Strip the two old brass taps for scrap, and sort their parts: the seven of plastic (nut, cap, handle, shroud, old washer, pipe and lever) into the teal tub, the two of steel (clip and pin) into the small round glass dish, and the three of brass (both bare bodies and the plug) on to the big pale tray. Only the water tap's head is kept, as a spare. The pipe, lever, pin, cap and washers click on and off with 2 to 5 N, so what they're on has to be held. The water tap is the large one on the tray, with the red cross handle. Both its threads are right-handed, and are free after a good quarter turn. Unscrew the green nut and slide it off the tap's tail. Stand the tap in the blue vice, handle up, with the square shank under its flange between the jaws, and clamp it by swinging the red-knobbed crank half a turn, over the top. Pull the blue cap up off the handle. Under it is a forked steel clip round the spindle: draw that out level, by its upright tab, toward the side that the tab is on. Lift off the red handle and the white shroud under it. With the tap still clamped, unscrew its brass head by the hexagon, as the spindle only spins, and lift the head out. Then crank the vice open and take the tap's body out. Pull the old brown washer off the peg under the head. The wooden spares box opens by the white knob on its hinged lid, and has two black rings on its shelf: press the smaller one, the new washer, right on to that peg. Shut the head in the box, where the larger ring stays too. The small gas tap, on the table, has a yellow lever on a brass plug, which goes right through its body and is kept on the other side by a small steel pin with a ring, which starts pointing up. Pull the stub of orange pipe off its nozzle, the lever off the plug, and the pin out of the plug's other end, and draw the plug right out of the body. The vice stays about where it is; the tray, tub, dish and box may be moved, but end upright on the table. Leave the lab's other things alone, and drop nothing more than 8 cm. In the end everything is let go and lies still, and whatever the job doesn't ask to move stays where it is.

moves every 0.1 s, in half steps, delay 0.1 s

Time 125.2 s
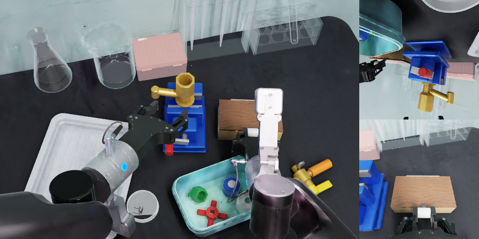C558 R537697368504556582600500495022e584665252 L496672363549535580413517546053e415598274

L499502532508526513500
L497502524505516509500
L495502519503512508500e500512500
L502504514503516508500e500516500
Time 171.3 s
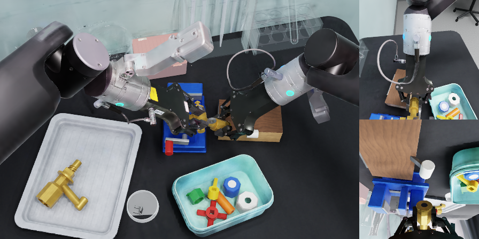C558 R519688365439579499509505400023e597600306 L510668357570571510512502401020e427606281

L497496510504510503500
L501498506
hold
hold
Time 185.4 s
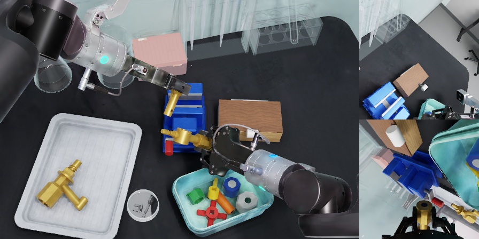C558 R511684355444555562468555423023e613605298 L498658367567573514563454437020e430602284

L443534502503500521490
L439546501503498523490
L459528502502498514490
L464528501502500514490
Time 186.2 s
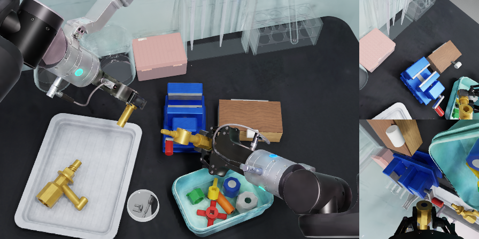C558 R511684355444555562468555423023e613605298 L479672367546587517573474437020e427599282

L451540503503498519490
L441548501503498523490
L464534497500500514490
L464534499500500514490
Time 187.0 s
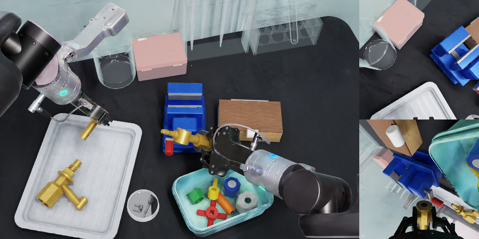C558 R511684355444555562468555423023e613605298 L461686368524595521578494437020e427601282

L451542503501498518490
L443552500501498522490
L464534497502500514490
L478534499501500508490
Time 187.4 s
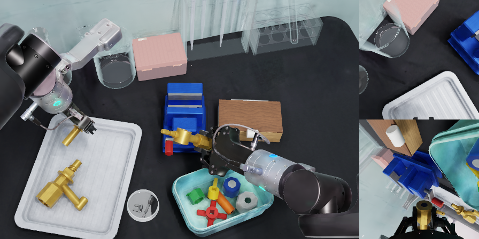C558 R511684355444555562468555423023e613605298 L451695369510597523578506438020e428604282

L478538499501500508490
L476542497501500510490
L484532498501500506490
L492526499
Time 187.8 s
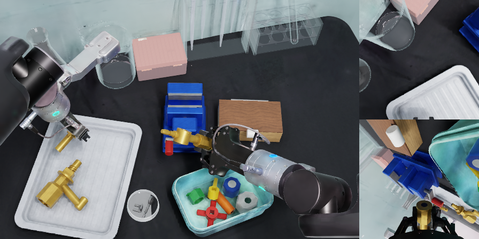C558 R511684355444555562468555423023e613605298 L447700369505597524578511438020e429606282

L496524497e511506506
L498522498
L496516499
L498514500
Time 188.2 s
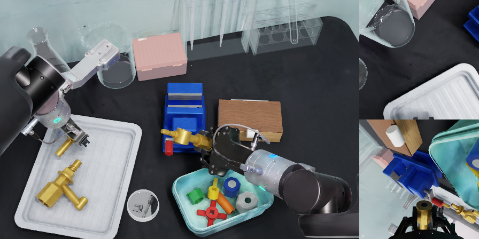C558 R511684355444555562468555423023e613605298 L446704369505597524578511439020e431608283

L498520498
L498520498
L500512498
L500506498
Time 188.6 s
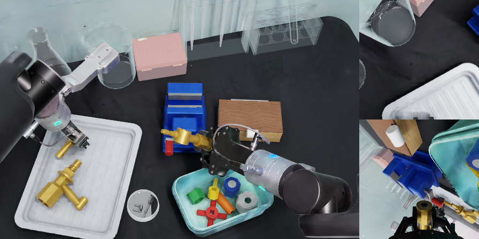C558 R511684355444555562468555423023e613605298 L446707369505597524578511439020e432609283

hold
hold
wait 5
R494488499495506503490 L500500500500500502514
R486476498489512506490 L500500500500500502514
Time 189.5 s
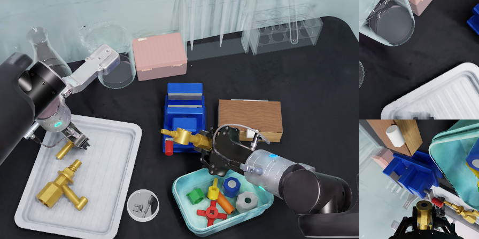C558 R511684355446556563466554423023e612605298 L446708369505597524578511438021e432609283

R472464496482516512490 L500500500500500500512
R468462497478520513490
R464476497476522515490
R462490496476522515490
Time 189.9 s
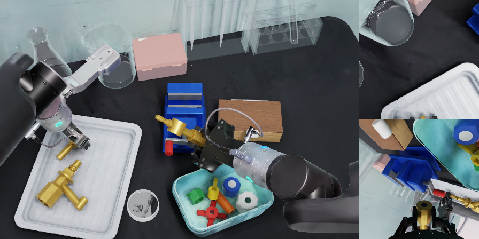C558 R507679355449561561453540421023e610606299 L446708369505597524578511438032e432609283

R466506495476522513490
R466510497476524513490
R466512495474524512490 L500482500
R466512495474522514490 L500464500
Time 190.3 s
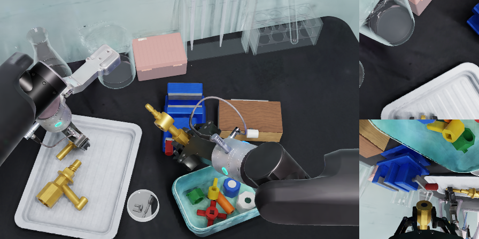C558 R500680353454568557435518426023e604610302 L446707368504597523578511438033e431608283

R466510497474522514490 L501442504
R468512497474524512490 L501432504500504500500
R466510497474524512490 L499448504500510500500
R466512495474524512490 L495468505502514500500
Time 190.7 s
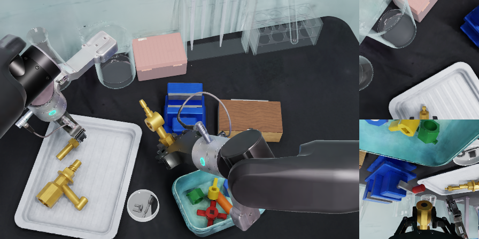C558 R494683352457575551423498437023e597614303 L446696369505597523576511436033e428603283

R466512497476524515490 L496488501500508500500
R466512495474524514490 L498494500
R468514495474524512490
R466512497474524512490
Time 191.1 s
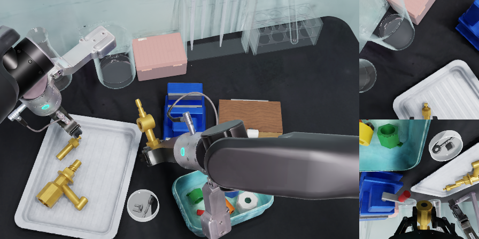C558 R488685351458580544414480453023e591618304 L445695369506597523574511434033e427601282

R466512495474522512490
R466512495474524514490
R468512495474524514490
R468514495474524512490
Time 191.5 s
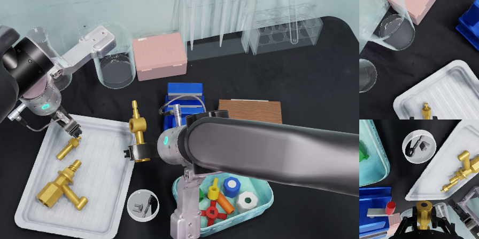C558 R482687351457583536410467471023e585622304 L445695369506597523574511434033e427601282

R468514495474524512490
R466512495472524514490
R466512495472524514490
R468512495474524512490
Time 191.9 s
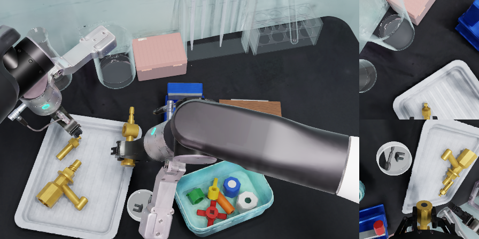C558 R476690350455585527411455494023e579625303 L445695369506597523574511434033e427601282

R467514493474524512490
R467514493474524512490e466526487
R467514493472524512490
R467514491472524514490
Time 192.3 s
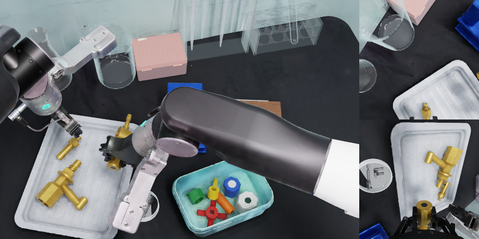C558 R469692349452586518417448522023e571630301 L445695369506597523574511433033e428601283

R467514493474524514490
R468514495472524514490
R471524494476520511490
R478528497483516508490
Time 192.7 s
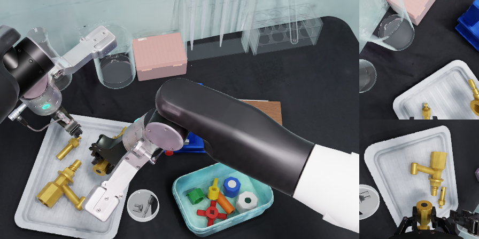C558 R463695348447584511427448544023e566633299 L445695369506597523574511433033e428601283

R485526494487510506490
R492522497493504505490
R496520497
R498518498
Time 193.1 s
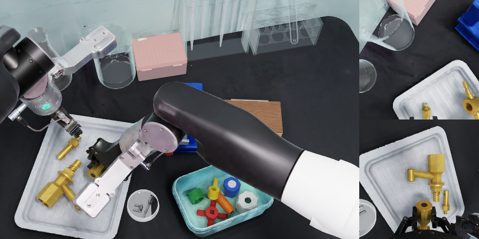C558 R461700348444583509431448550023e562634298 L445695369506597523574511433033e428601283

R498518498
R498518498
R499518496e497494504
R499516496e499494504
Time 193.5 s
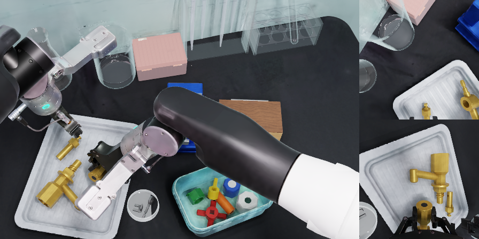C558 R460703347444582508431448550023e562635297 L445695369506597523574511433033e428601283

R502508502
R502502502
hold
hold
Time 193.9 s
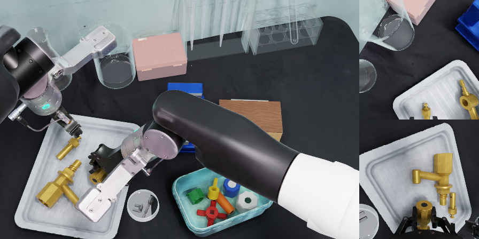C558 R461704347444583509430448550023e562634298 L445695369506597523574511433033e428601283

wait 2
R498500500500500500514
R500500500500502500514
R500500500500502500511
hold
